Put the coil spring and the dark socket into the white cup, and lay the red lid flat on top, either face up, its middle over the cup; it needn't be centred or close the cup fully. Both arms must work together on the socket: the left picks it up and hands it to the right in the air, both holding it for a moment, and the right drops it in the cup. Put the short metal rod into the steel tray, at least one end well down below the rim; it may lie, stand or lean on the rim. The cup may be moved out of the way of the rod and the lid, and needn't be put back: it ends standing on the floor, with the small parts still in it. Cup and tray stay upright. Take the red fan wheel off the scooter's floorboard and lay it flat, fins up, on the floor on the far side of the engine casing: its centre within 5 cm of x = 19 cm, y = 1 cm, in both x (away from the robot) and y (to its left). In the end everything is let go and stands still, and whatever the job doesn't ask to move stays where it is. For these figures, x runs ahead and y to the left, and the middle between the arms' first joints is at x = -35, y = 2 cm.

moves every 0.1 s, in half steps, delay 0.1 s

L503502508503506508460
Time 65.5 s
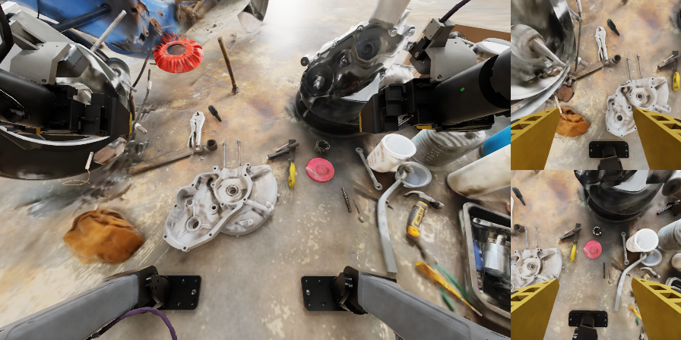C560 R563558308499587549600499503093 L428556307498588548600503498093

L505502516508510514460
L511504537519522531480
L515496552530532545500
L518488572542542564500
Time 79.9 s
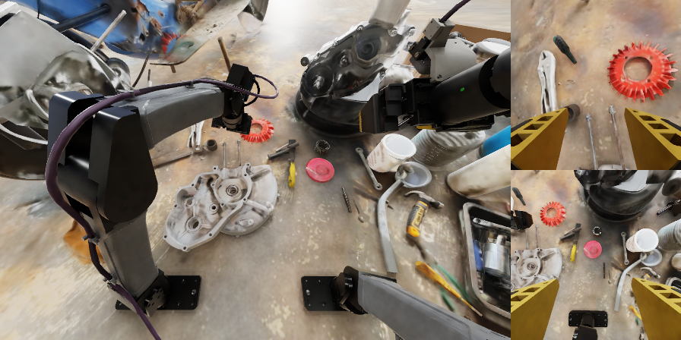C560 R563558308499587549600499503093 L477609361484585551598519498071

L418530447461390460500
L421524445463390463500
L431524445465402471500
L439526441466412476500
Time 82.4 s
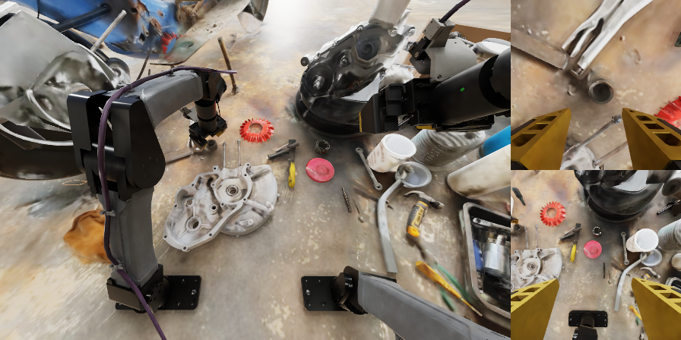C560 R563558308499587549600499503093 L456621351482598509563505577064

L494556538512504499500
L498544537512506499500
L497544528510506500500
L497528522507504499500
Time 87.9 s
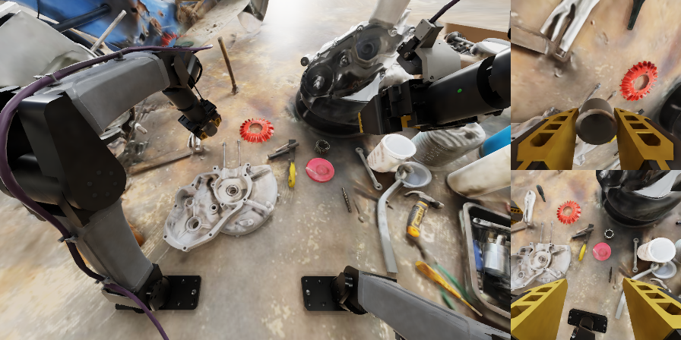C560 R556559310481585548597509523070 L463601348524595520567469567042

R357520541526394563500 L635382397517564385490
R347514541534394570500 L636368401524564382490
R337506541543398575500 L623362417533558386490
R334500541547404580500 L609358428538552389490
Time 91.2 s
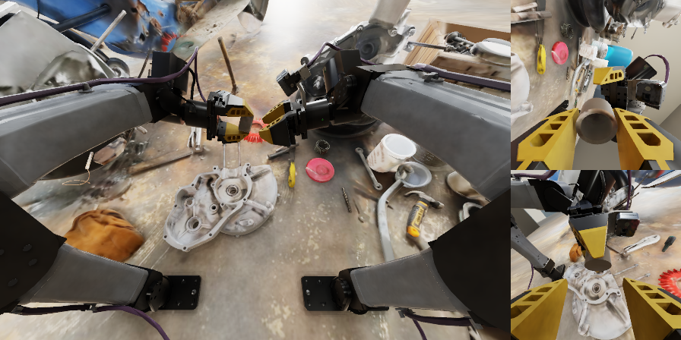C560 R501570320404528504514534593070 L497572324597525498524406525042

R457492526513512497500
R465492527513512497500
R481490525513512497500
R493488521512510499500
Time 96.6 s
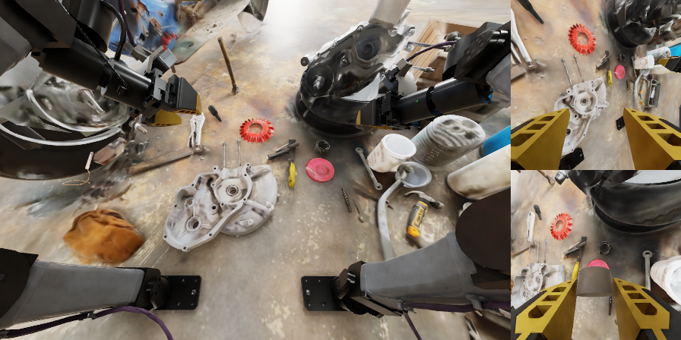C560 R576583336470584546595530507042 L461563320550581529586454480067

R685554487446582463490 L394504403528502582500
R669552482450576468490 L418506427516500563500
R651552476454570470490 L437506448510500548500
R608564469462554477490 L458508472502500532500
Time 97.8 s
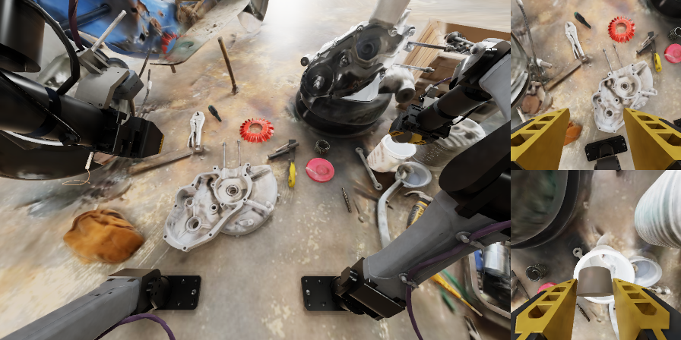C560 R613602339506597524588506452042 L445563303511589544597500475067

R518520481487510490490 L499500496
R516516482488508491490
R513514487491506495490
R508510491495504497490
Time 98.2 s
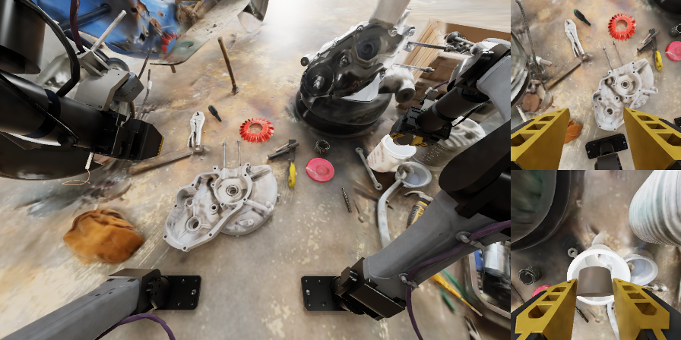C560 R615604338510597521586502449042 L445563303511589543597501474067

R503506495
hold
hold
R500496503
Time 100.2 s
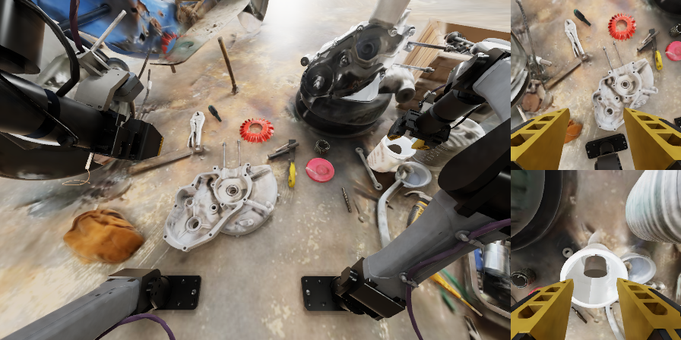C560 R615605337512598518585500448053 L445563303511589543597501474067

hold
hold
hold
hold
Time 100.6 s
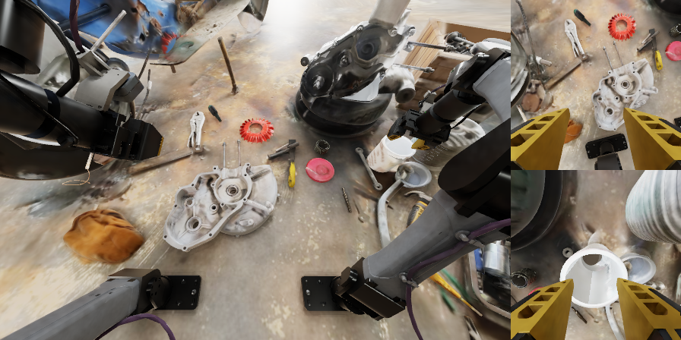C560 R615605337512598518585500448053 L445563303511589543597501474067

hold
hold
hold
hold
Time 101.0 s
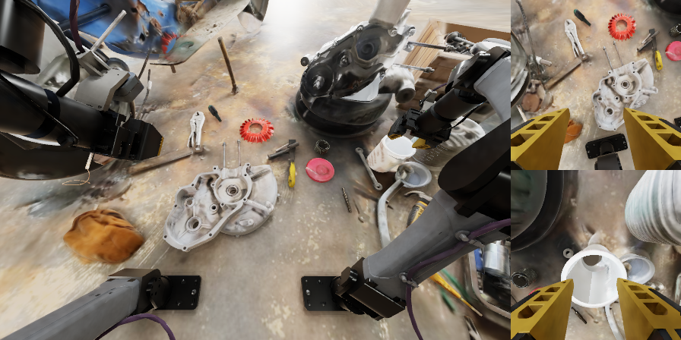C560 R616605337512597519586499448053 L445563303511589543597501474067

hold
R493486498498498501468
R489470496500498500468
R458464502500482500483
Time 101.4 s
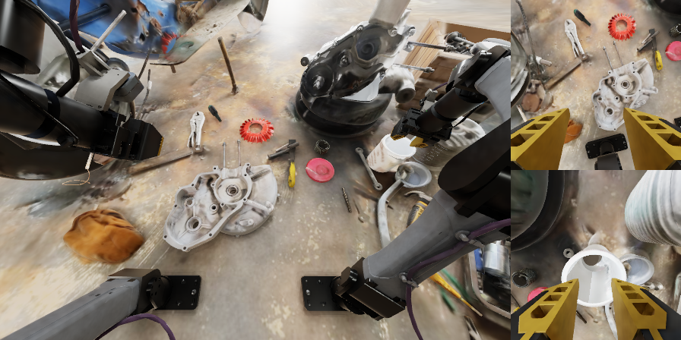C560 R616604337512597519586499449031 L445563303511589543597501474067

R429466507500468500500
R381472517503446500500
R341472528507432499500
R321494531508424501500
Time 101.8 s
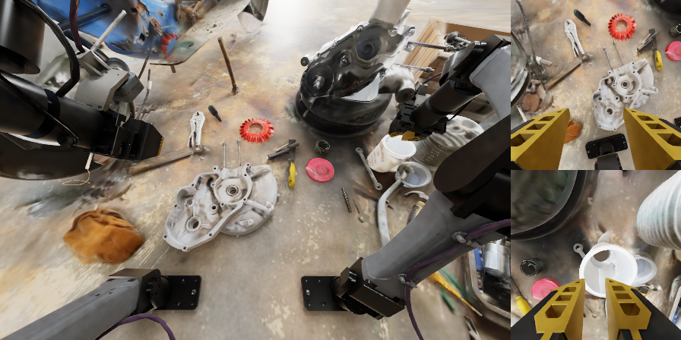C560 R606600339510598520593498463022 L445563303511589543597501474067

R323514539513424500500
R338540543514428502500
R349556544516434500500
R376558543518446501500
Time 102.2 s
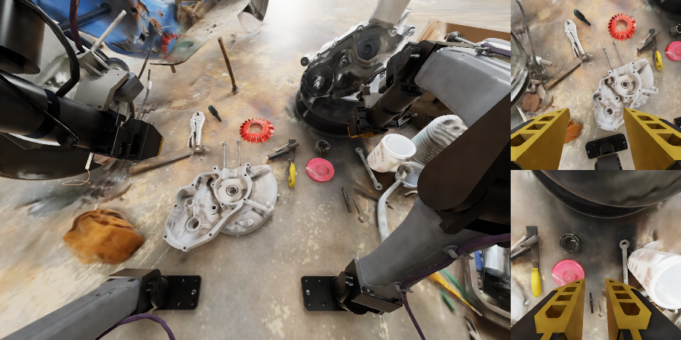C560 R577604342500598522600500502022 L445563303511589543597501474067

R398554542518456501500
R435540540518472501500
R460536536517482502500
R478530524511490501500
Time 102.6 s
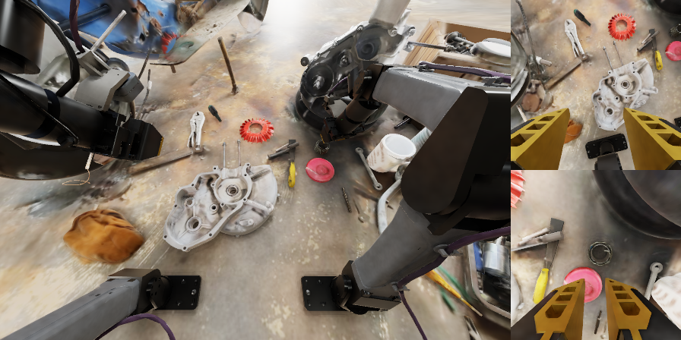C560 R562612346495596526597499523022 L445563303511589543597501474067

R485526514505494503500
R486522508
R485522504
R485522504
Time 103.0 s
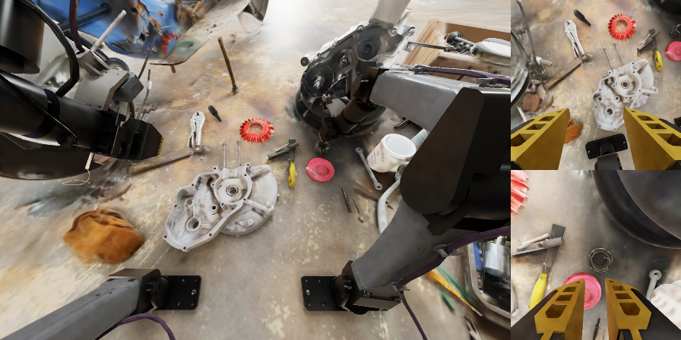C560 R561613348495596529597497525022 L445563303511589543597501474067

R485524504
R486522501
R490520500
R494514499
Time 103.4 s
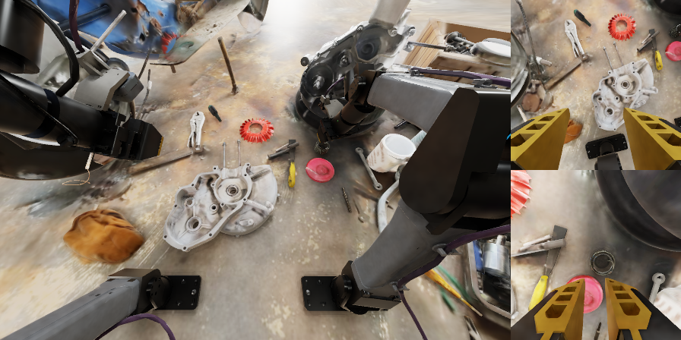C560 R560614349493595530596499527022 L445563303511589543597501474067

R500506500
hold
hold
hold
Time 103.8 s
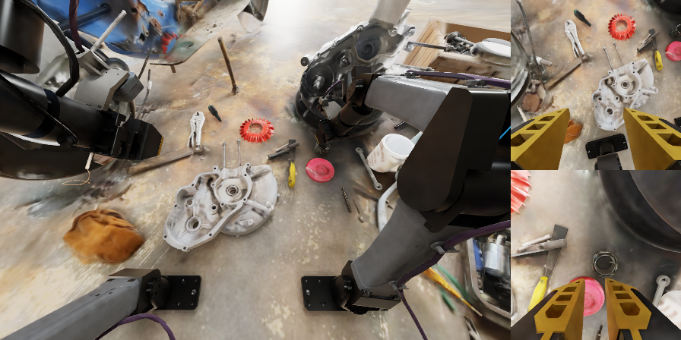C560 R559616349492595529596499527022 L445563303511589543597501474067

R500512500
R498526504
R495546509
R493560513
R492558516
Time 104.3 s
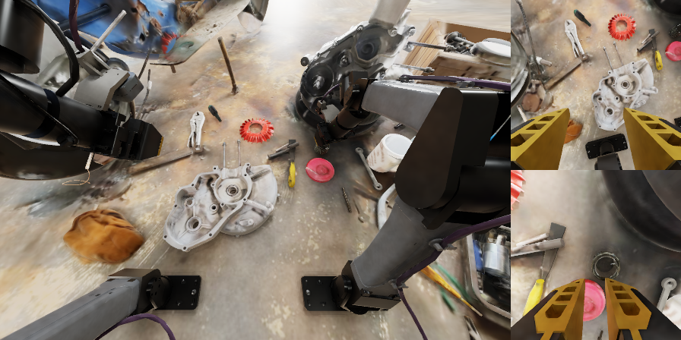C560 R559620349492596528596500527022 L445563303511589543597501474067

R495548519
R497532522504502499500
R499522521506504498500
R501512514
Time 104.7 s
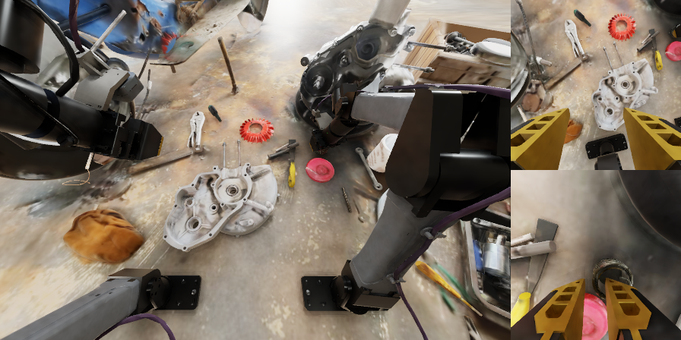C560 R558629351492596528596500528022 L445563303511589543597501474067

R502506509
R504502505
R502502503
R503502500
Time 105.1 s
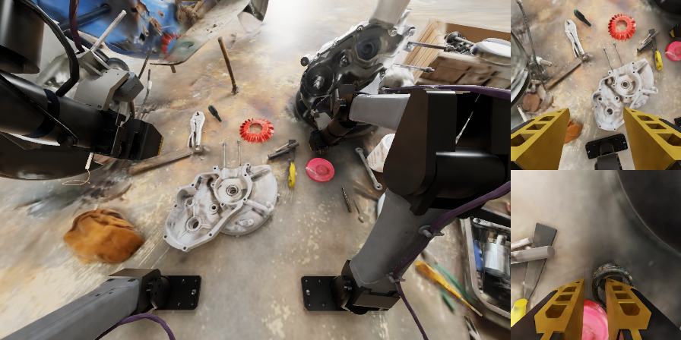C560 R557629352492595530596499529022 L445563303511589543597501474067

R503502500
R504504499
R504502499
R504502499
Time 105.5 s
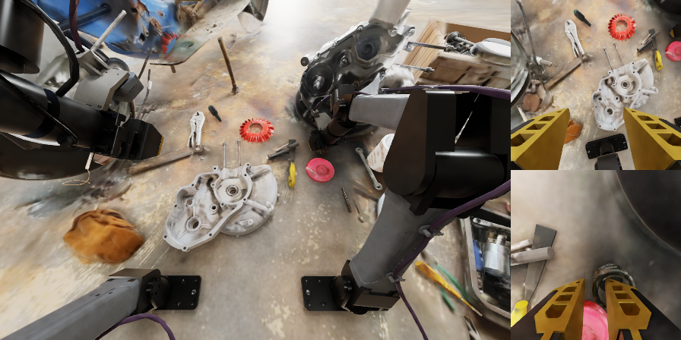C560 R557630352492595530596500527022 L445563303511589543597501474067

hold
hold
R502500499499500498478
R502500499500500500478
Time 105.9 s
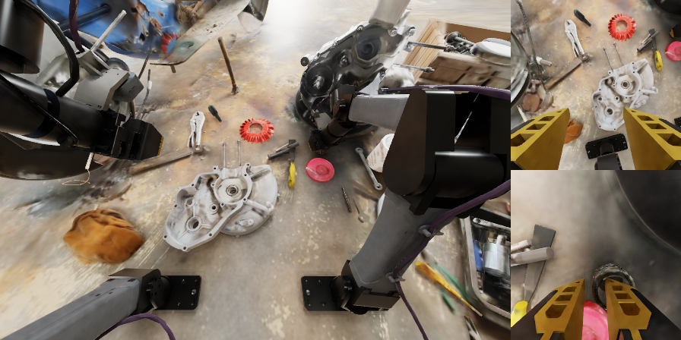C560 R557630352492595529596499527015 L445563303511589543597501474067

R502500499500500500492
R500500500500500500493
R502500499500500500494
R502500499500500500494
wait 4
R500490497
R502482493
R505460486
R508440478
R526410449498512507494
R545380424499522511494
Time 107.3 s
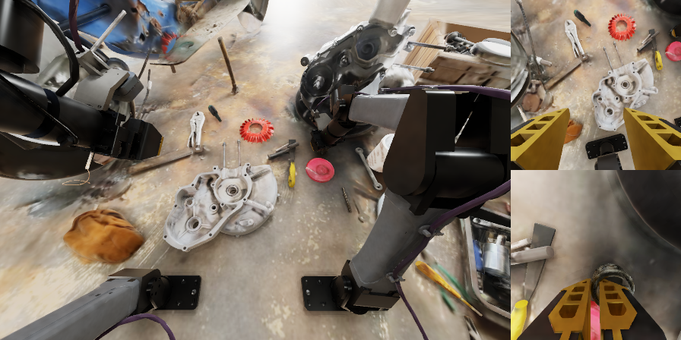C560 R557629351492596528596500526006 L445563303511589544597501474067

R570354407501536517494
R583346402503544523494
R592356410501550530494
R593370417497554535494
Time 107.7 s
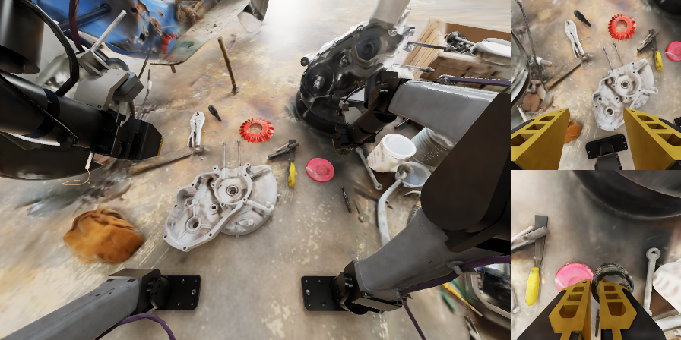C560 R572612339494595529600504507003 L445563303511589544597501474067

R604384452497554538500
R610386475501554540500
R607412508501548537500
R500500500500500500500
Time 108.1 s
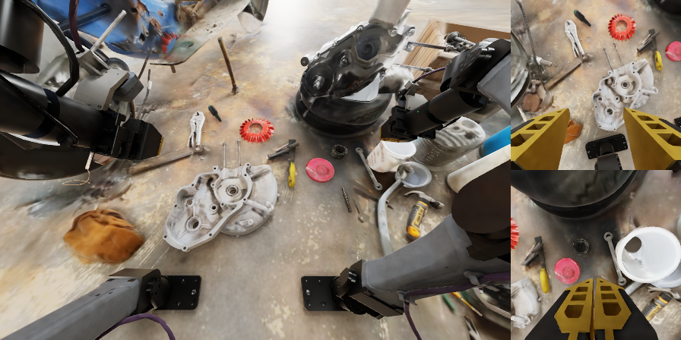C560 R596594334493594535596516476000 L445563303511589544597501474067

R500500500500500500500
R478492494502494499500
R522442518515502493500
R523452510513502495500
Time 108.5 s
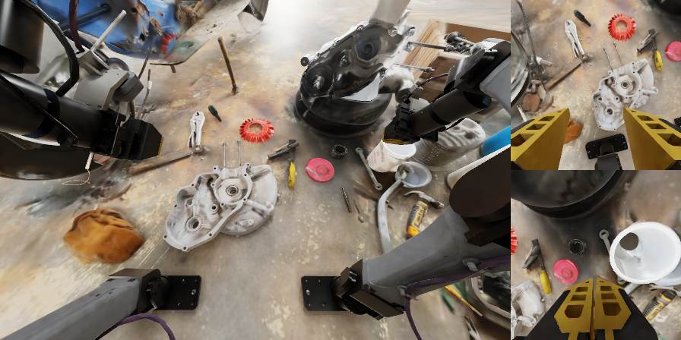C560 R597597334491595531595518473000 L445563303511589544597501474067

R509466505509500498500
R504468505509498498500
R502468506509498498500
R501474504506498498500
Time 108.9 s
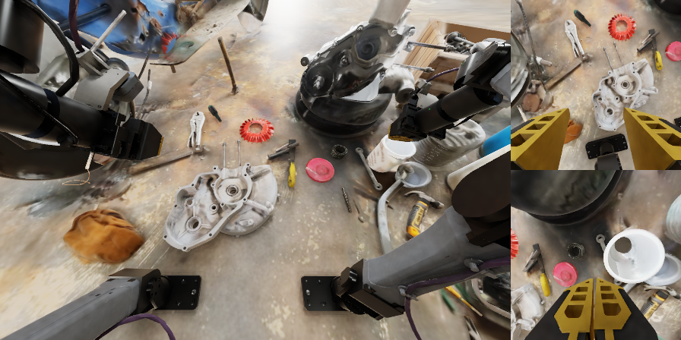C560 R599595335492594533594517472000 L445563303511589544597501474067

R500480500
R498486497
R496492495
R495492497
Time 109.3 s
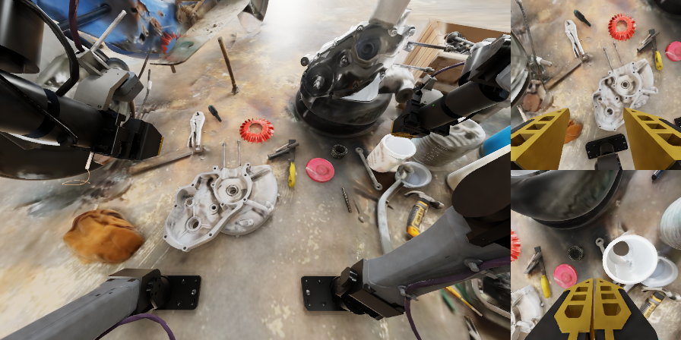C560 R600593335494594535595517472000 L445563303511589544597501474067

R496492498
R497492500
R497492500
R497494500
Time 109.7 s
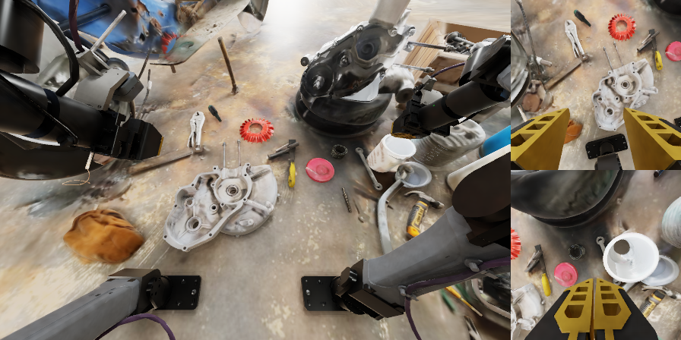C560 R599593335493594534595517473000 L445563303511589544597501474067

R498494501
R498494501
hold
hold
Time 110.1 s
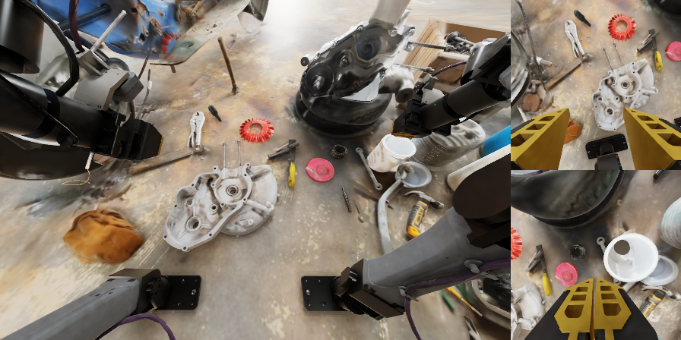C560 R599592335493593535595517473000 L445563303511589544597501474067

hold
R491508502497510500522
R484516505493518501522
R466538509484538500515
R447562513475554497500
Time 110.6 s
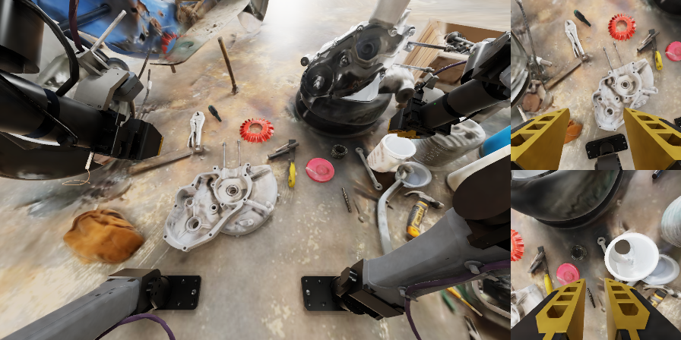C560 R598592335493594535594518470021 L445563303511589544597501474067

R432586520471572492500
R432596523472586487500
R447598523478586482500
R464600523481582479500
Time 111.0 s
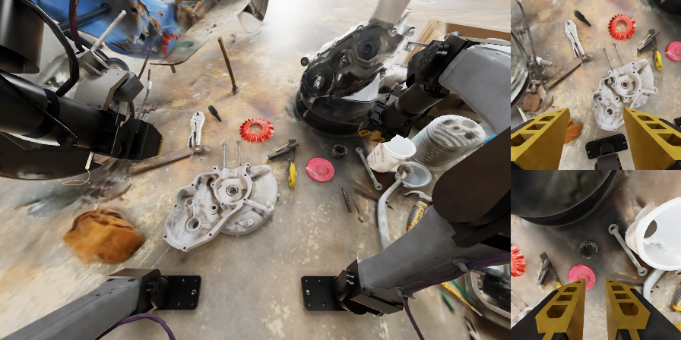C560 R583600338500597524583513446021 L445563303511589544597501474067

R494598518485564481500
R511598511486550483500
R521580501489534486500
R521562501492522486500
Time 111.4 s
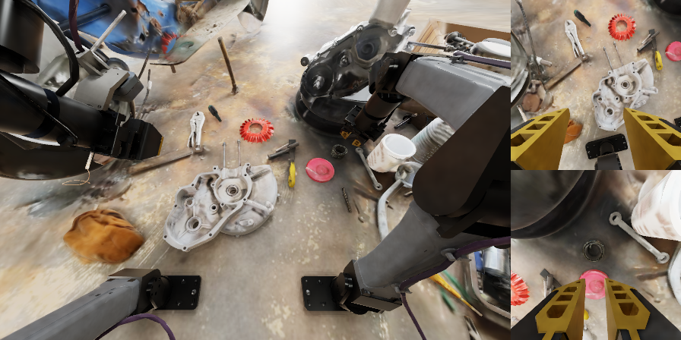C560 R578607341510598518567507426021 L445563303511589544597501474067

R517550499491514489500
R514548499490510490500
R512550496490508490500
R512550496490508490500
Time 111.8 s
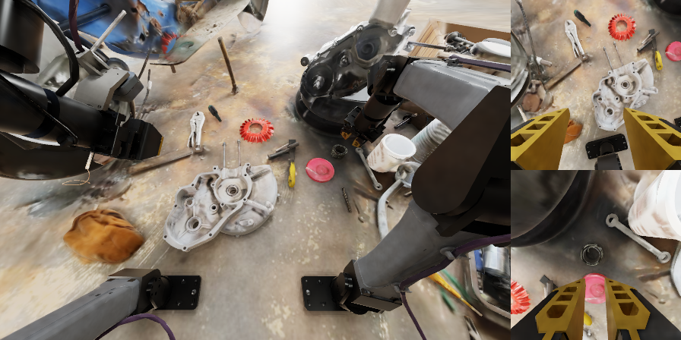C560 R579609342512598518564507423021 L445563303511589544597501474067

R509544495489506493500
R506528495493504495500
R504510499
hold
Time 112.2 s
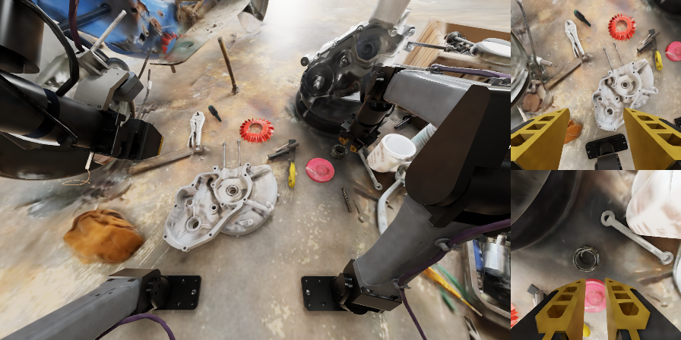C560 R580615341515598513562501421021 L445563303511589544597501474067

R500496500
R497496500
R499496498
R499496498
R499496498
R499496498
R499496498
R499496498
R499496498
hold
R499496498
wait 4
R502512503
R507526505
R511550507
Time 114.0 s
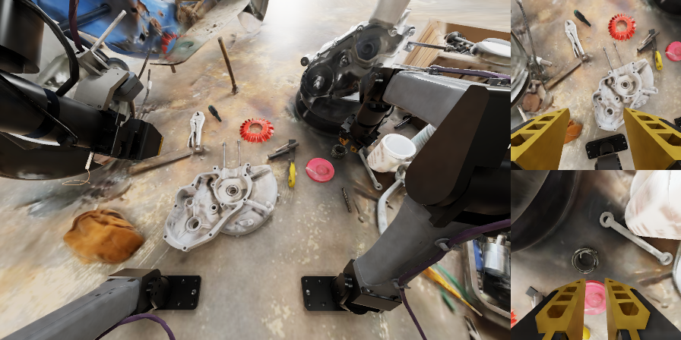C560 R580616341516598513561500421021 L445563303511589544597501474067

R515566513500500500500
R516572518
R516576518
R515570513
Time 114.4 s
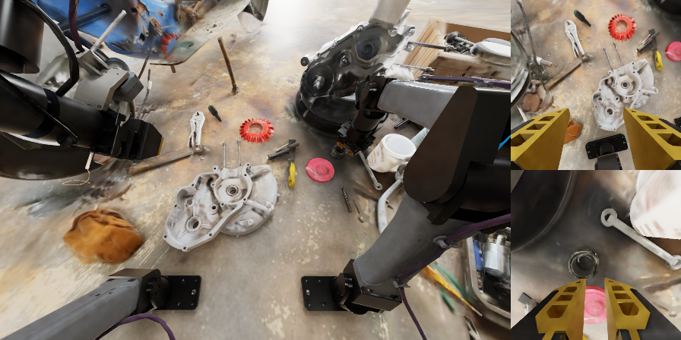C560 R581621342517598514561501421021 L445563303511589544597501474067

R516560510
R513544510
R511536507
R508530504
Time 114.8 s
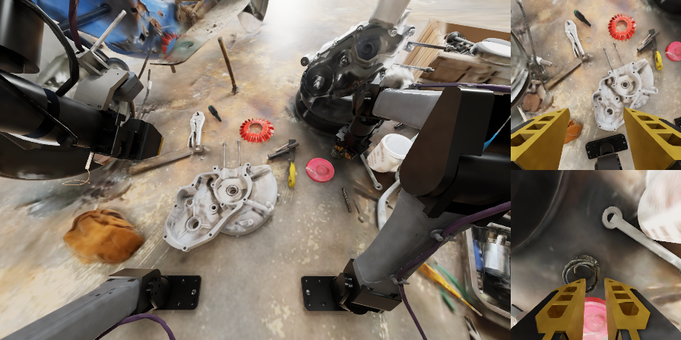C560 R582626343517598514561501421021 L445563303511589544597501474067

R508530501
R507532499
R507532499
R506526498
